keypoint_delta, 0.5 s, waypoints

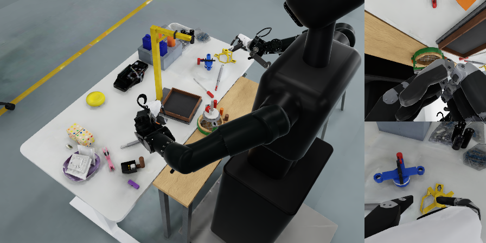R 262 1030 1330, -74 61 28, 30 -6 95, 34, tips -15 117 192, -16 177 201, -26 128 150, -48 134 143, -69 139 137. L -64 985 807, 67 70 25, -24 -11 96, 21, tips 57 135 191, 60 178 201, 60 135 146, 80 139 136, 101 145 128. Camera 1143, 0 78 62, 100 0 0

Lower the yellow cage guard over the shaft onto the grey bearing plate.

R504547515499496523523503526t500501500i500500500 L500500500499500504501501496t500501500i500499500
